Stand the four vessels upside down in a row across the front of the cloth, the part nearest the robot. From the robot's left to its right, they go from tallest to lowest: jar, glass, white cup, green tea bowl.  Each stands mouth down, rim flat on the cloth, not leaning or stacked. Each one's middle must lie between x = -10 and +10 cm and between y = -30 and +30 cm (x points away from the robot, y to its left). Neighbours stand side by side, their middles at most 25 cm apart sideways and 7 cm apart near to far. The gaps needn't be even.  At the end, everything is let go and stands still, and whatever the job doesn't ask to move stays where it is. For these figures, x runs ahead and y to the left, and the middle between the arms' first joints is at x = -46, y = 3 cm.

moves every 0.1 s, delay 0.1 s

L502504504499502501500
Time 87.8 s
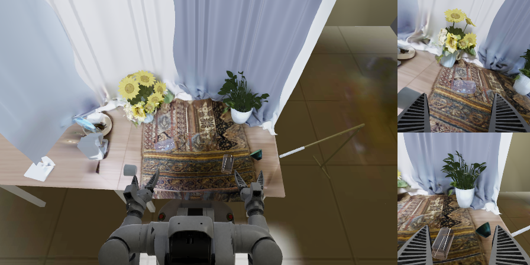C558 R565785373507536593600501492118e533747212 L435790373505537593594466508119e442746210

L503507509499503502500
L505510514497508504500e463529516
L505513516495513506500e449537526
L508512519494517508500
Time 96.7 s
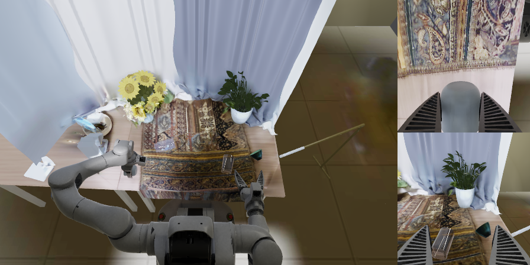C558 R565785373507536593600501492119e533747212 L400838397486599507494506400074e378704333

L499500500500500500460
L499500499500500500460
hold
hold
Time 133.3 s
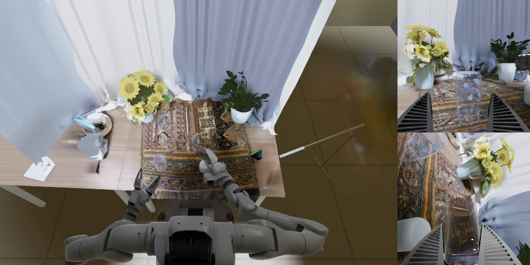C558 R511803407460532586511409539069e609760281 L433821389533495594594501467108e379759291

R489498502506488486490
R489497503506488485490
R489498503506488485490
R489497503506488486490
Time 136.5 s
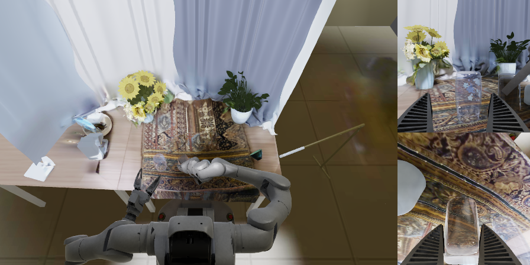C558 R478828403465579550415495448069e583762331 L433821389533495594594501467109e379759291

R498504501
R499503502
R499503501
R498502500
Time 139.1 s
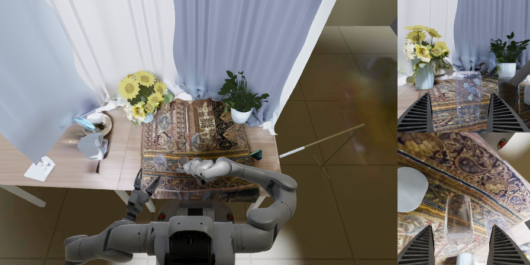C558 R481818397459579546416488446108e590757329 L433821389533495594594501467109e379759291

R545470496492500513500
R547481499492501512500
R544489498492501511500
R531495500494501507500
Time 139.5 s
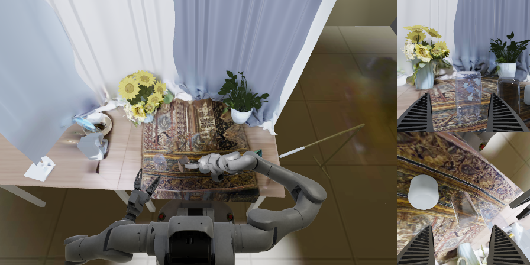C558 R495805394443574537422466448108e609745318 L433821389533495594594501467109e379759291

R532497503495501506500
R534493503494501509500
R532496505496502506500
R533498505496502505500e508494483
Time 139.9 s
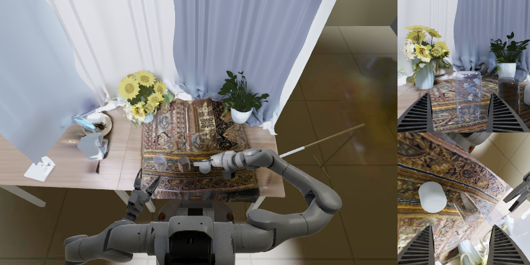C558 R506802394435569532426453451108e616737309 L433821389533495594594501467109e379759291

R535496505496501507500e507494483
R534507499494501506500
R534504502496501505500
R537499507497501506500
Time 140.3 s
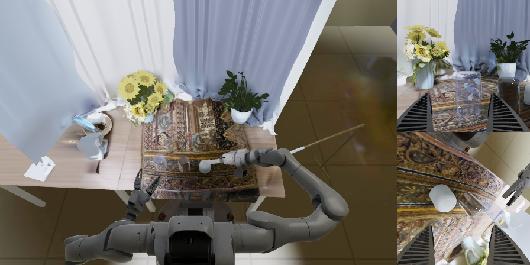C558 R518801395429564529431444454108e619734303 L433821389533495594594501467109e379759291

R541499509497502506500
R526501506498502503500
R525503504499501502500
R531502504500501503500
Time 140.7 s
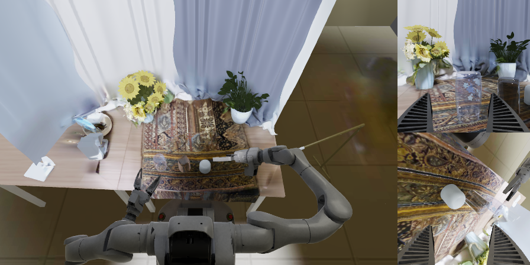C558 R530800398425560528434439456108e620732300 L433821389533495594594501467109e379759291

R539503508500502503500
R525504505
R525502507501502501500
R531501508503501501500
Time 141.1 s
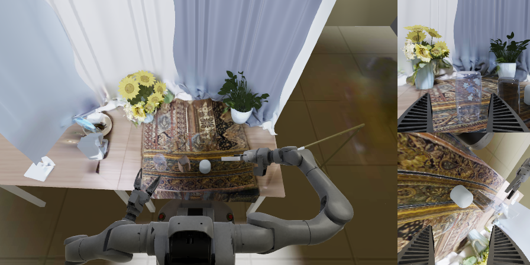C558 R541801399424557529436437457108e621731298 L433821389533495594594501467109e379759291

R538509506502502500500
R524506504
R524505505503502499500
R531504508505501498500
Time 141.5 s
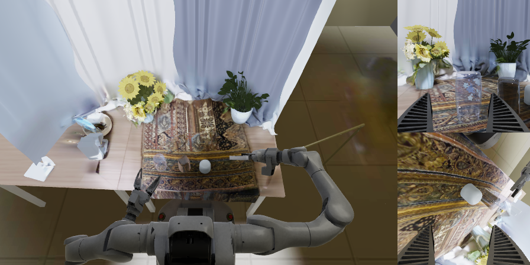C558 R553801402424556533435439455108e621732296 L433821389533495594594501467109e379759291

R537514503504502497500
R523506504503501499500
R522512500503501498500
R529509506506501496500
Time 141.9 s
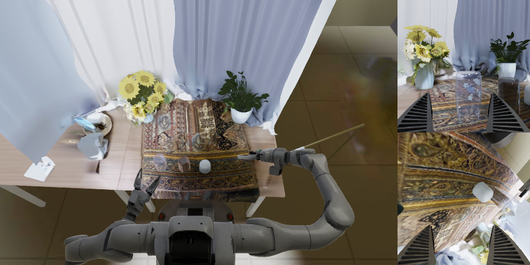C558 R564804404427557537432444452108e620733294 L433821389533495594594501467109e379759291

R537511507508502494500
R524508504505501496500
R523515499505501495500
R529511506509501493500
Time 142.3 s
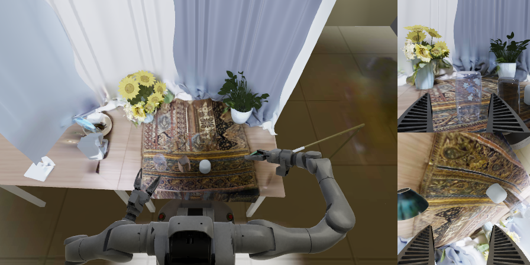C558 R575806407431558544428454448108e621734290 L433821389533495594594501467109e379759291

R531517502508501492500
R530517502509501491500
R529516504510501491500e497513484
R524519499507501492500e495519485
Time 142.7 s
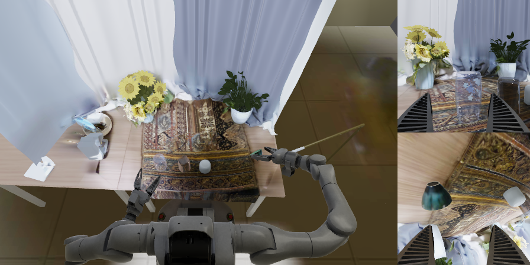C558 R587810410439559553423471443108e620735286 L433821389533495594594501467109e379759291

R518515501506502495500
R513511503506501496500
R512508504506501496500
R510505504505501496500e493521493
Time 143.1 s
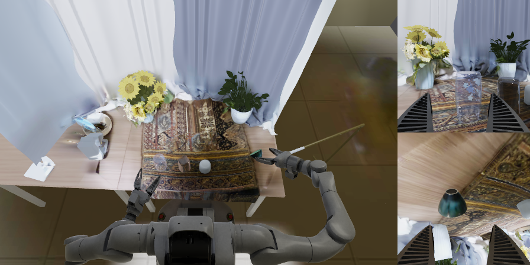C558 R594816411445559558421483442108e619740282 L433821389533495594594501467109e379759291

R509504503504500497500e491523494
R501502502
R502500504502501500500
R503501504
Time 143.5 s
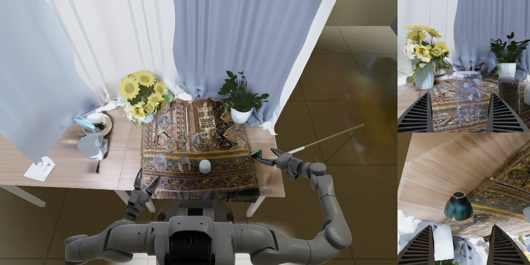C558 R596818412447559561420489441108e617746280 L433821389533495594594501467109e379759291

R503503504502500498500e493514499
R504502505503500498500e493516500
R500499505
R499499504
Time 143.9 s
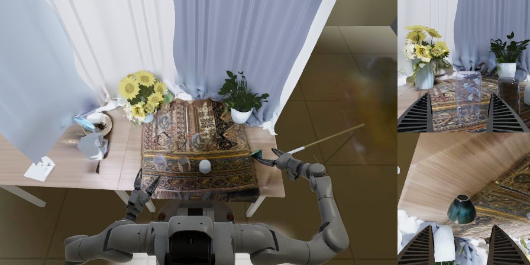C558 R597820412449559562420492441108e615750280 L433821389533495594594501467109e379759291

R500498503
R501497503
R501497502
R501498502
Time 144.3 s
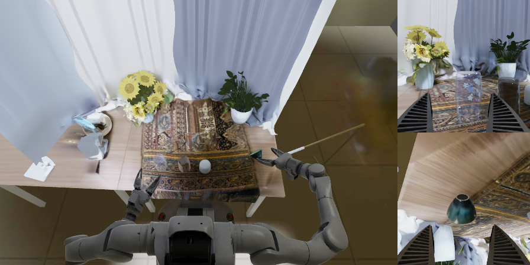C558 R597820413449559562420492441108e615750280 L433821389533495594594501467109e379759291

R501498502
R501498502
R501498502
R501498502
R501498501
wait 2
R499500502
R498501503
R493513510
